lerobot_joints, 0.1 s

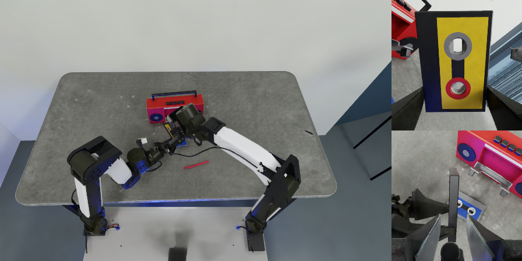R joints 48 89 80 -40 5 2, 307 -1 218, 48 42 -77, 67 -74 2, 27. L joints -39 108 22 86 8 -49, 315 18 141, 69 -73 -1, -46 -44 77, 64. Camera -199 -42 981, 56 -3 -83, -1 -100 3
{"right_j1.pos": 47.5, "right_j2.pos": 89.5, "right_j3.pos": 80.5, "right_j4.pos": -40.2, "right_j5.pos": 4.8, "right_j6.pos": 2.0, "right_grip.pos": 30, "left_j1.pos": -38.5, "left_j2.pos": 107.9, "left_j3.pos": 22.4, "left_j4.pos": 86.4, "left_j5.pos": 8.2, "left_j6.pos": -48.9, "left_grip.pos": 73}

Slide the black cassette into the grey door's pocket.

{"right_j1.pos": 47.3, "right_j2.pos": 89.9, "right_j3.pos": 80.4, "right_j4.pos": -40.3, "right_j5.pos": 4.4, "right_j6.pos": 1.7, "right_grip.pos": 31, "left_j1.pos": -38.5, "left_j2.pos": 108.7, "left_j3.pos": 22.5, "left_j4.pos": 87.0, "left_j5.pos": 8.1, "left_j6.pos": -48.9, "left_grip.pos": 26}
